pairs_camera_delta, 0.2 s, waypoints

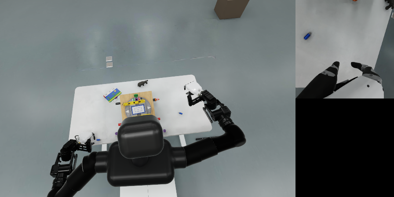R 285 -51 1145, -26 24 93, -36 -92 14, 25, tips -3 143 198, -3 171 212, -20 118 166, -41 123 160, -62 131 156. L -398 317 1136, 38 49 78, 7 -86 51, 20, tips 13 120 201, 15 162 215, 27 115 170, 49 119 164, 70 124 158. Camera 1151, -1 -49 -87

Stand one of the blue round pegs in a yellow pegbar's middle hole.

R: rotation rx=+0.0 ry=+0.1 rz=-0.1 grip=+6 thumb thumb_x=+0 thumb_y=+1 thumb_z=+0 index index_x=+0 index_y=+0 index_z=+0 middle middle_x=+0 middle_y=+0 middle_z=+0 | L: position x=+1 y=-4 z=-4 rotation rx=-0.1 ry=+0.1 rz=+0.0 grip=-2 thumb thumb_x=+0 thumb_y=+0 thumb_z=+0 index index_x=+0 index_y=+0 index_z=+0 ring ring_x=+0 ring_y=+0 ring_z=+0
